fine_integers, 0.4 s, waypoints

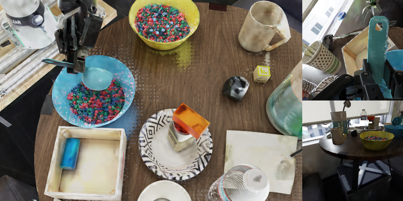R 444 -103 139, 62 -72 -32, -70 -32 -64, 21. Camera 742 -225 567, -29 34 -89, 76 65 0
44445,-10330,13947,17374,-17950,17898,2133

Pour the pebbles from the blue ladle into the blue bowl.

43479,-10887,16380,14156,-14735,22314,24
